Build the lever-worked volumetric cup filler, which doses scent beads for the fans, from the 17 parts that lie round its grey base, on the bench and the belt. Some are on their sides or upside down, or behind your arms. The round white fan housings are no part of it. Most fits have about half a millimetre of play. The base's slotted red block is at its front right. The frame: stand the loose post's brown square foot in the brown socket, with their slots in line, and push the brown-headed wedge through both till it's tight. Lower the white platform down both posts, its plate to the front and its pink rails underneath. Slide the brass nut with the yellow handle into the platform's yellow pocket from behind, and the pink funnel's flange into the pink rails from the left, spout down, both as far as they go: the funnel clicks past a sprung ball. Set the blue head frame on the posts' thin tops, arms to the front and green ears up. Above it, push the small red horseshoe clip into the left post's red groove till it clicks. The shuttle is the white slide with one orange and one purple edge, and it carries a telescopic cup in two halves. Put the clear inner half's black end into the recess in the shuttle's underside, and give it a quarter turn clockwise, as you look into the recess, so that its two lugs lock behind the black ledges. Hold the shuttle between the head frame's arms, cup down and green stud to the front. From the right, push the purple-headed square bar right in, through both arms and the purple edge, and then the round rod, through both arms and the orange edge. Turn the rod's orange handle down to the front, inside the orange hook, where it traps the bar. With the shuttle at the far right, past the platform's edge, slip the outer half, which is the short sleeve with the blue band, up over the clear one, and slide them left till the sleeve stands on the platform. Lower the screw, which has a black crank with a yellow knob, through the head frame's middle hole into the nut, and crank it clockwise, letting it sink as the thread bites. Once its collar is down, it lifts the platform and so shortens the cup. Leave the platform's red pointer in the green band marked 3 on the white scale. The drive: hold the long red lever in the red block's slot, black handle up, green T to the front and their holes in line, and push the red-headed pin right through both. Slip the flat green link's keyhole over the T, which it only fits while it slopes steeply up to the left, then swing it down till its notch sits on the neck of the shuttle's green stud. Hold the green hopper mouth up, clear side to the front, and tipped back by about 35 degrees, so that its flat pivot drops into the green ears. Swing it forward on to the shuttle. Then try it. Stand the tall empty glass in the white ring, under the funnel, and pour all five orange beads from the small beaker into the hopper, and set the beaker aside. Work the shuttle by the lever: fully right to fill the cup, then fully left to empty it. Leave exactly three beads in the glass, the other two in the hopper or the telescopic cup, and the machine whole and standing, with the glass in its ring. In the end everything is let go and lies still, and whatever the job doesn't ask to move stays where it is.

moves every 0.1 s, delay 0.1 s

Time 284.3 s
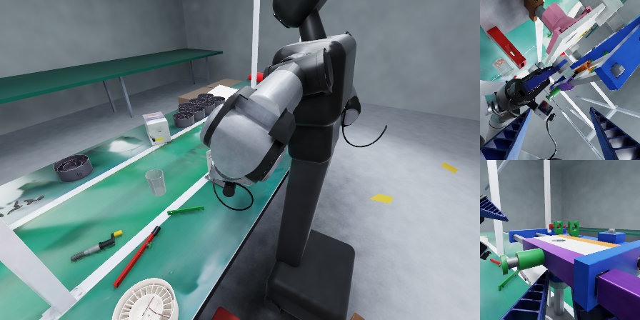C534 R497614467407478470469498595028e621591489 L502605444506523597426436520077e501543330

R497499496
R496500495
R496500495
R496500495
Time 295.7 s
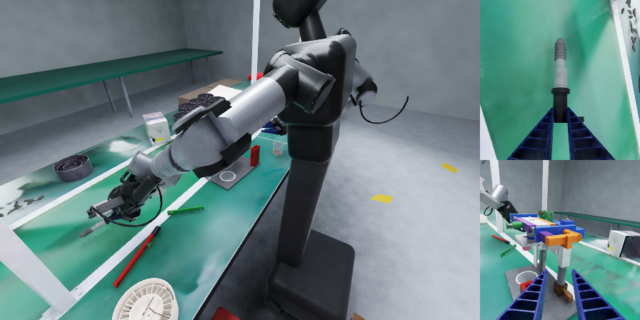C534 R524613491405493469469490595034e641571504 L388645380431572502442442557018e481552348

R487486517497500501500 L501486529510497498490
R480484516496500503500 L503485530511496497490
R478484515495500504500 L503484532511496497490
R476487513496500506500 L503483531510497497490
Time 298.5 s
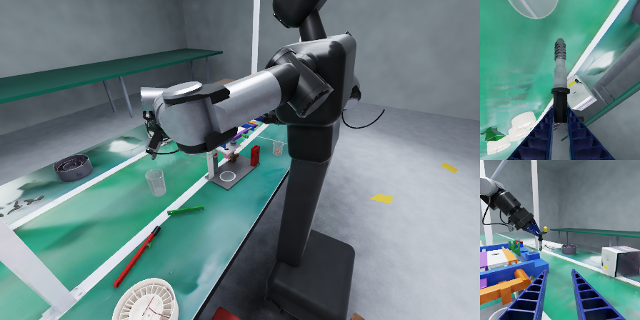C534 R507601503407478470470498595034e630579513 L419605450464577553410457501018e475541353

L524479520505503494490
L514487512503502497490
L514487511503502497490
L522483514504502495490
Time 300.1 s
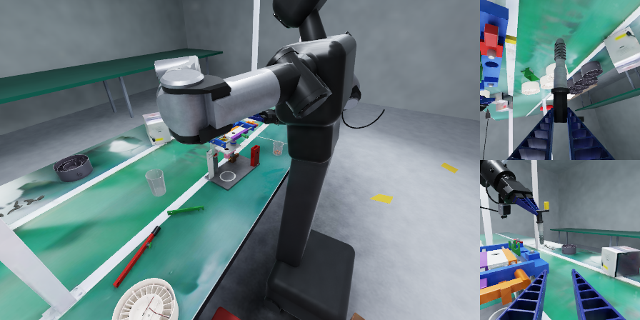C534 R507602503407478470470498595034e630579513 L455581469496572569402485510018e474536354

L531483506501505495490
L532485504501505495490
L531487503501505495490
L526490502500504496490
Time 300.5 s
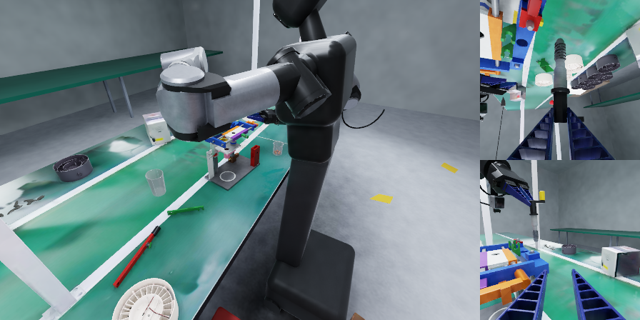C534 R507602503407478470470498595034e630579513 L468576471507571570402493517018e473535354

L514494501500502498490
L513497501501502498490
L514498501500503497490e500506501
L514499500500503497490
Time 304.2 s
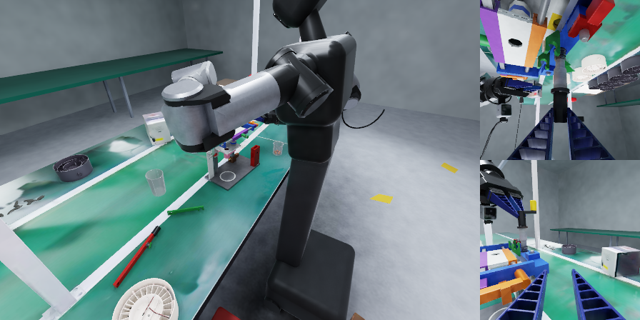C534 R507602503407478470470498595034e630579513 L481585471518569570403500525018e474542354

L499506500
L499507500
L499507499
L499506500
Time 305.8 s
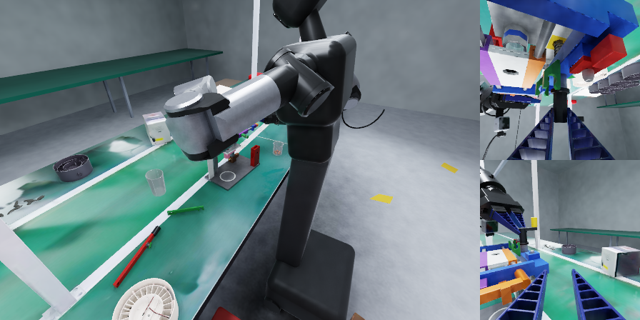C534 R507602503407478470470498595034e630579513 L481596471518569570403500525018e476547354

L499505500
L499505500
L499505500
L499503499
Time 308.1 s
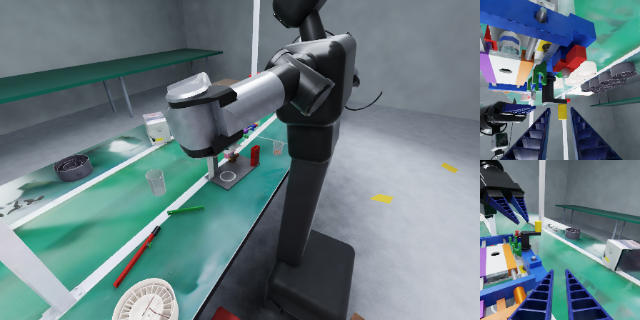C534 R501593499407504463463488592011e629564529 L473591465512568572402497519028e478541348

R493487489508496493500 L478493496502493504500
R493489489507496495500 L477494497502493504500
R491492489508497492500 L469492497503491505500
R492490489508496493500 L470493496503491505500
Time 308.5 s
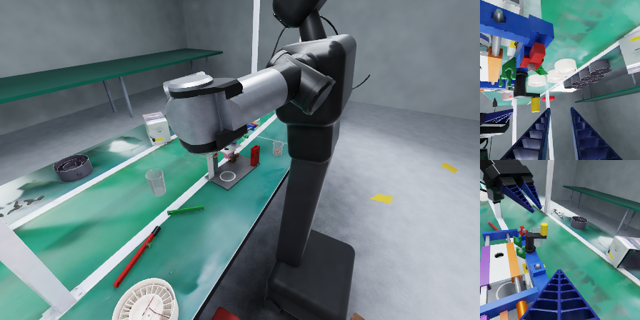C534 R496588495411522460456481588000e618548545 L460586464496565576401489505028e481536345

R493490488508496492500 L470493494504490505500
R491491489510496490500 L467493493505489506500
R492491490508496493500 L473494494504492505500
R490491490509496492500 L473495492506492506500
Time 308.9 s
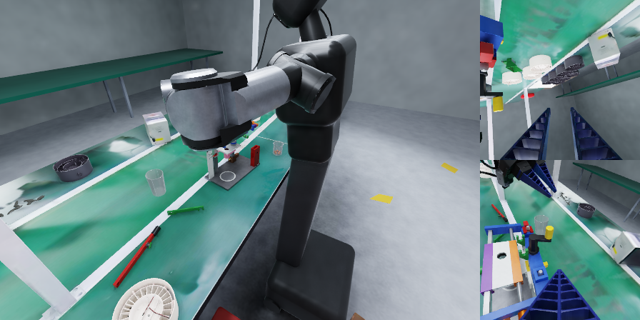C534 R493586491416536459450479584000e604534553 L449584462482560578402482491028e483533342

R488491488512495488500 L467494489509489508500
R492491491509496494500 L481499492505493505500
R491492491508496494500 L489502491506494504500
R489495489510496488500 L486501487511492507500
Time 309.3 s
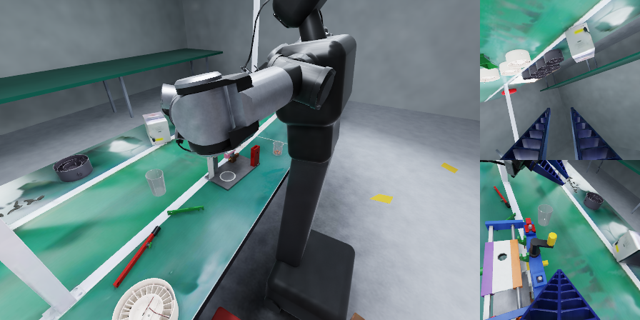C534 R490583487424552461443476578000e590525555 L439582459467549581406474477028e487536339

R483489488513495489500 L494509482512493507500
R484491489513495489500 L502512480513494506500
R485493490512496490500 L513517480511496504500
R485494490511496490500 L520520479510498503500
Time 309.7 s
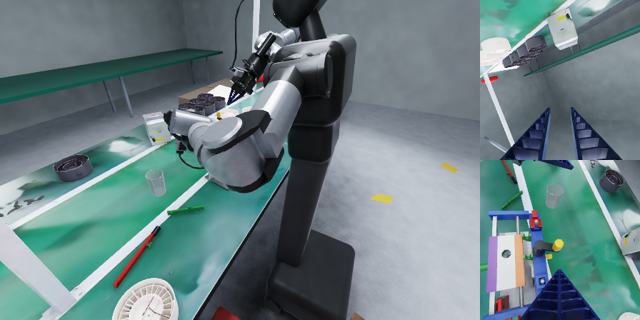C534 R485582483438571467433474570000e571519552 L438585452456530584411470465028e499553334

R490496493507497493500 L515515486506499501500
R490496495506498494500 L516518486503500499500
R491499494508498492500 L523516486504502501500
R489498492508498493500 L524522484502501499500
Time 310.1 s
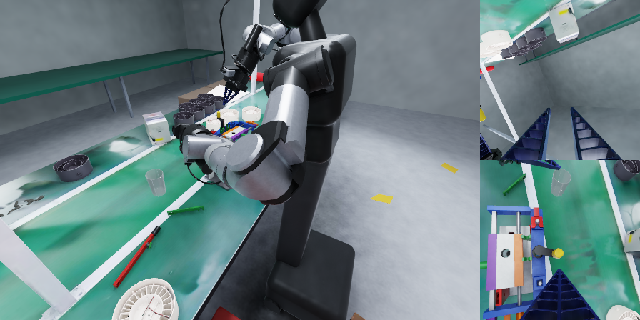C534 R480580479451583475426475562000e554514544 L447591445456520587412471462028e511557330

R490500494508498493500 L524521486501503498500
R491501494508497492500 L526521486500504498500
R491502493507497492500 L527523485499504498500
R491503494506498493500 L527522485498506497500
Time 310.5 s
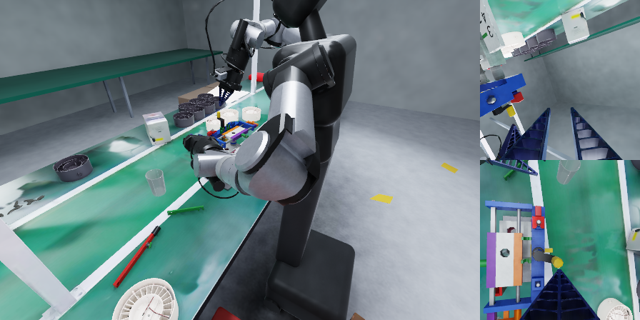C534 R477581476461590482421477557000e544512536 L457598440460520590410474466028e514553327

R492505495506499494500 L526522484497506496500e492479496
R492506495506499494500 L526522484496506496500
R495504497504499496500 L516514491497504497500
R497504499502500498500 L513512492498504497500
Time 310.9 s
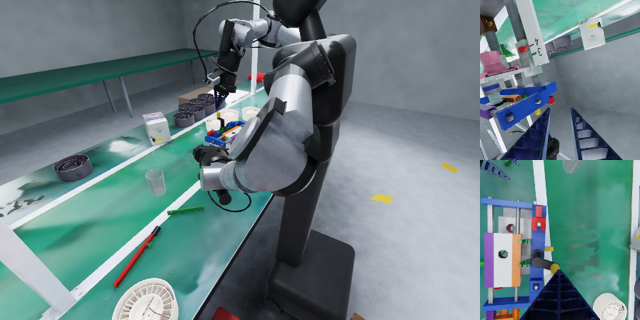C534 R474583474469595489418480553000e536512528 L467606434469525592406477474028e512546326

R498506500502500498500e493507494 L517513490498504497500
R498507498502499498500e493508494 L516514489497504497500
R498506498501499498500 L514511491498504497500
R498504499 L510509493498503498500
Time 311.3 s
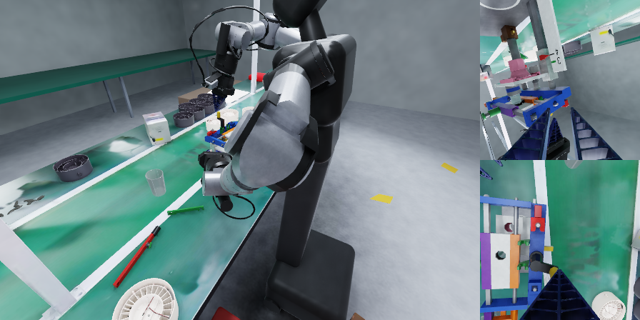C534 R473585473472596491416480551000e533514525 L473610431475528593404481480028e511543326

R499504500501500498500 L507507495
R500506500 L504504497
R500507499 L502502499
R499507499 L500501500
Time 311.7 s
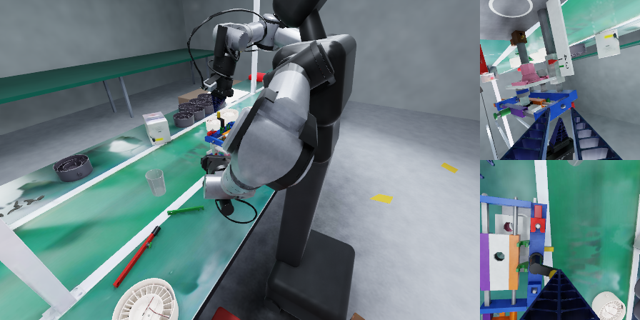C534 R473587473474596492416481551000e531514524 L476612429478530593403482483028e510542326

R500507500
R500507500501500499500
R500507500
R500505500
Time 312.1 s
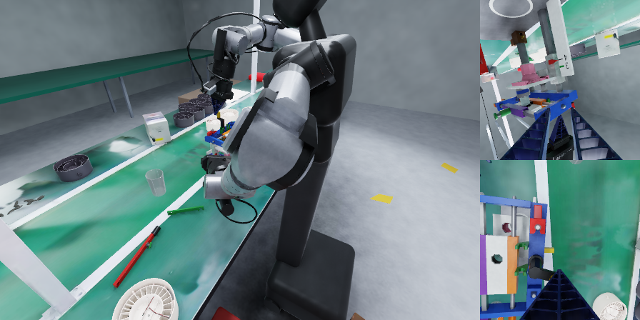C534 R473590472475597493416481550000e531516523 L476613429478530593403482483028e510543326

R500502500
hold
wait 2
R502500507
R505500515
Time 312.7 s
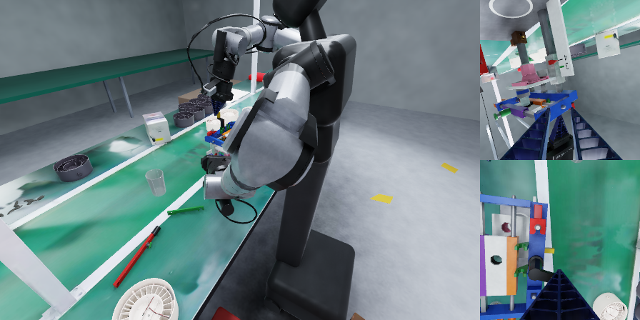C534 R473591473475597493416482550000e531516523 L476613429478530593403482483028e510543326

R511500515
R516500510
R518501506
R518501505
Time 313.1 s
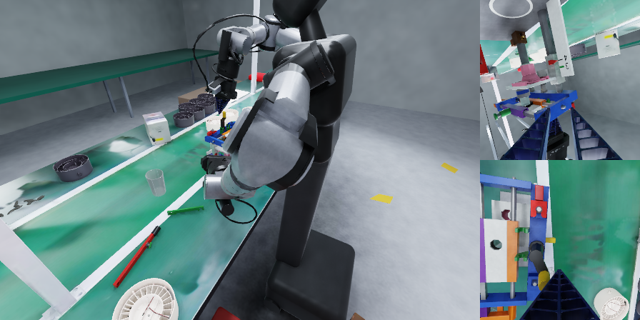C534 R478591478475597493416482551000e535515528 L476613429478530593403482483028e510543326

R519501500
R518501497
R515501491
R512500487
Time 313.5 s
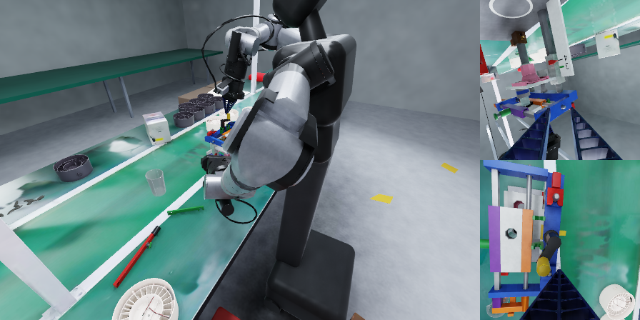C534 R485591478475597493416482551000e537515531 L476613429478530593403482483028e510543326

R509499483e493504493
R506500482e491505491
R505501481
R504501482
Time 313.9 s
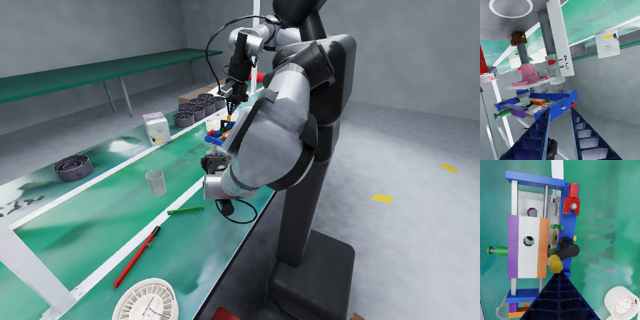C534 R488592471475597493416482551000e535516528 L476613429478530593403482483028e510543326

R497500483
R492500484
R486499489
R483499493
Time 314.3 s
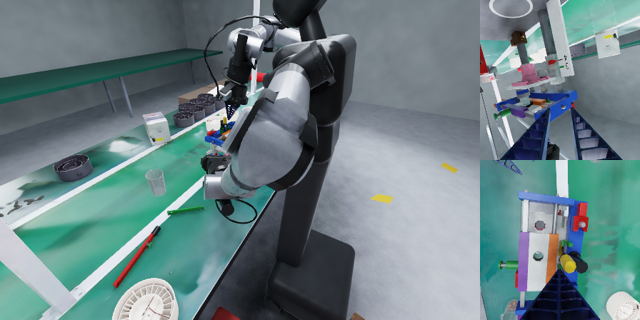C534 R487592464475597493416482550000e531516523 L476613429478530593403482483028e510543326

R481499496
R481499497
R482499502
R483498507
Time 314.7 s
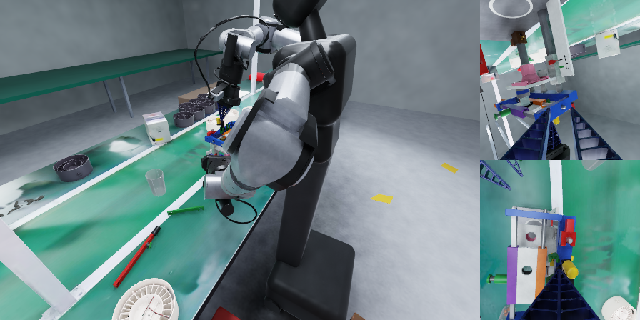C534 R479592462475597493415482550000e528517519 L476613429478530593403482483028e510543326

R487499512
R489500516e502508507
R492499520e504508510
R494499520
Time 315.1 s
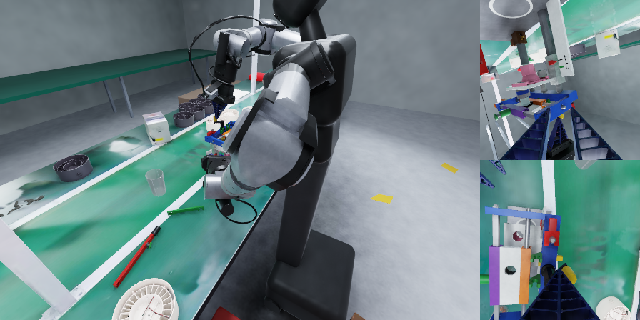C534 R474591467475597493415482550000e528518520 L476613429478530593403482483028e510543326

R496498521
R498498520
R505499517
R512500515
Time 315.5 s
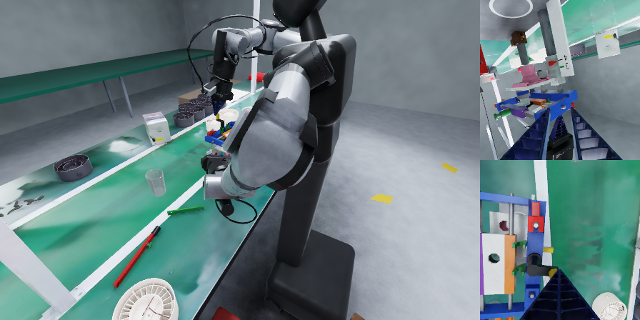C534 R473590474474596493416481550000e531519525 L476613429478530593403482483028e510543326

R517501511
R519501508
R520502504
R521503503
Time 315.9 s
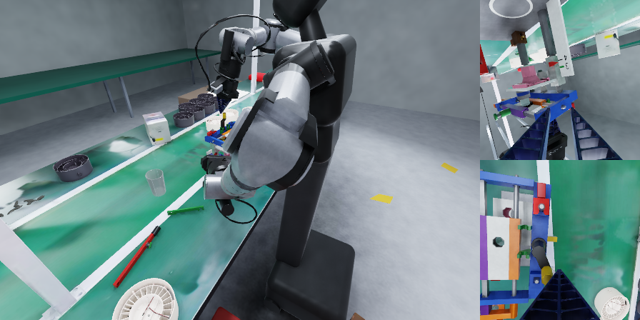C534 R479590478474596493416481551000e535518530 L476613429478530593403482483028e510543326

R519502497
R517502491
R513501486e496505496
R510500483e492506493
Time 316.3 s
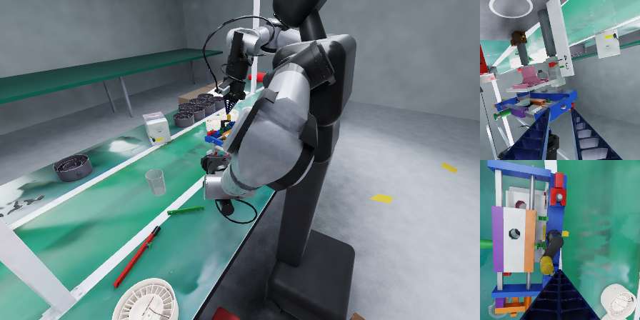C534 R486591477475597494416481551000e537518531 L476613429478530593403482483028e510543326

R508501480
R505501480
R501501481
R498501482
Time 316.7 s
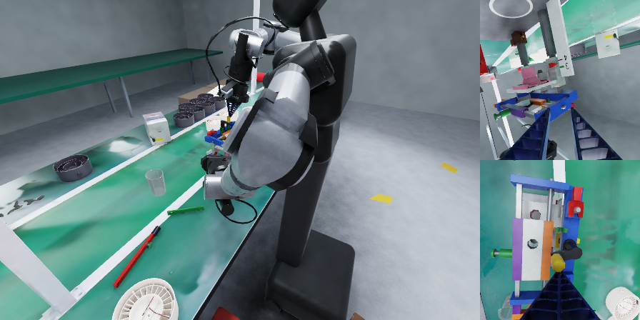C534 R489592468475597493416482551000e533520527 L476613429478530593403482483028e510543326

R491500486
R486499488
R482499492
R481498495
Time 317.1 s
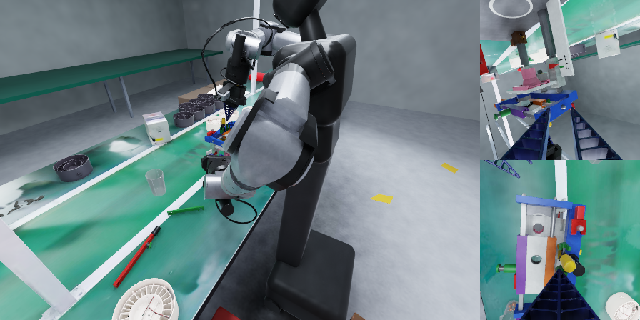C534 R485592463475597493416482550000e529520522 L476613429478530593403482483028e510543326

R480498498
R480498500
R483499507
R486499512
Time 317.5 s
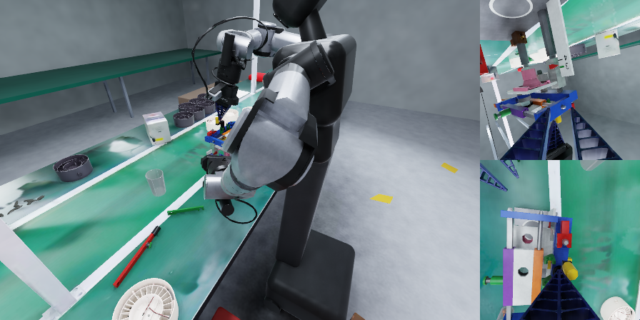C534 R477592462475597493415482550000e527521519 L476613429478530593403482483028e510543326

R489499517
R492499520e505507510
R494499521e505507511
R495499520
